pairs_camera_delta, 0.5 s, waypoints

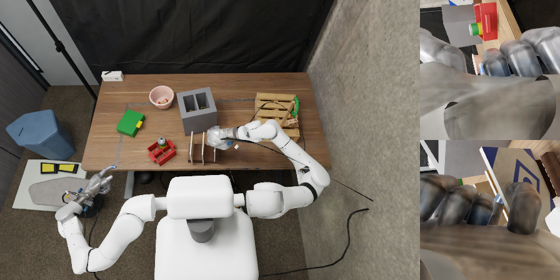R 28 5 1315, -1 -5 100, 99 14 2, 4, tips -42 -162 213, -44 -188 216, -19 -163 137, 2 -167 131, 22 -172 125. L -498 180 1289, 96 -28 6, -16 -35 92, 90, tips -54 115 214, -58 225 215, -11 152 136, 10 155 132, 31 158 127. Camera 1350, -1 -46 -89

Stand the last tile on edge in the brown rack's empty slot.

R: position x=-3 y=+7 z=+11 rotation rx=+0.2 ry=+0.2 rz=-0.8 grip=-4 index index_x=+0 index_y=+0 index_z=+0 ring ring_x=+0 ring_y=+0 ring_z=+0 | L: position x=+0 y=+0 z=+0 grip=+1 thumb thumb_x=+0 thumb_y=+0 thumb_z=+0 index index_x=+0 index_y=+0 index_z=+0
